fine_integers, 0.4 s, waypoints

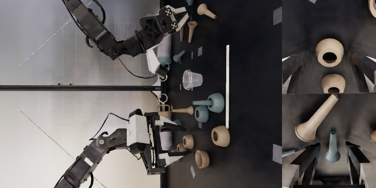R 157 -194 15, -9 -48 -87, 98 -18 1, 32. L 168 138 18, 1 0 -100, -51 86 -1, 53. Camera -311 7 198, 99 2 -14, -14 0 -99
15703,-19373,1550,21243,17606,-5496,3200,16822,13753,1791,-8223,30272,-80,5346

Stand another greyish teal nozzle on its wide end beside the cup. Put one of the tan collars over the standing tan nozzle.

15667,-19437,1534,21264,17544,-5519,0,16794,13763,1715,-8166,30331,-65,2658
